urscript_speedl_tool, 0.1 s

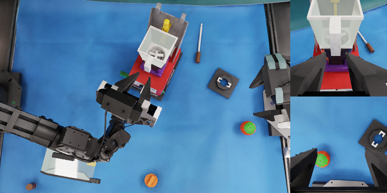R 270 587 127, -42 91 -2, -5 1 100, 60. L 1 598 181, 41 27 87, 91 -1 -42, 24. Camera 790, 1 97 22, 100 -1 0

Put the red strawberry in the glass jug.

speedl(in_tool([-0.064, -0.066, 0.114, 0.09, -0.50, -0.23]), a=5) # right
rq_move(25) # right
speedl(in_tool([0.024, -0.081, -0.053, 0.09, -0.31, 0.27]), a=5) # left
rq_move(160) # left
